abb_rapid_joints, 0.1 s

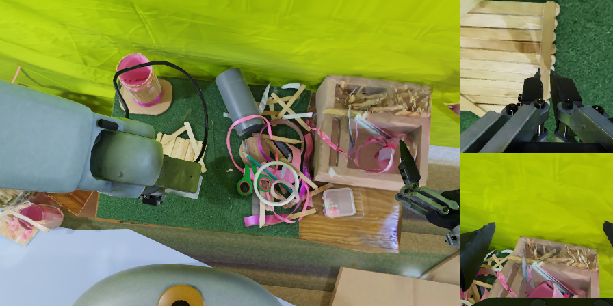R joints -96 63 72 134 41 -33 -23, 419 -348 285, 94 22 -26, 22 -97 -2, 92. L joints -52 -80 116 -108 -84 34 8, 346 54 14, 0 0 -100, -99 12 0, 8. Camera 272 -83 757, 20 2 -98, 10 -100 0
T_ROB_R: MoveAbsJ [-96.1,62.9,72.4,134.0,40.7,-33.3,-23.2], vmax, fine, tool0;
T_ROB_R: g_MoveTo 92.2;
T_ROB_L: MoveAbsJ [-51.8,-80.3,115.9,-107.6,-84.1,34.2,8.0], vmax, fine, tool0;
T_ROB_L: g_MoveTo 8.3;

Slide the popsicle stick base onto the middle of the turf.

T_ROB_L: MoveAbsJ [-51.6,-81.0,114.8,-110.4,-90.9,35.5,2.4], vmax, fine, tool0;
T_ROB_L: g_MoveTo 2.2;
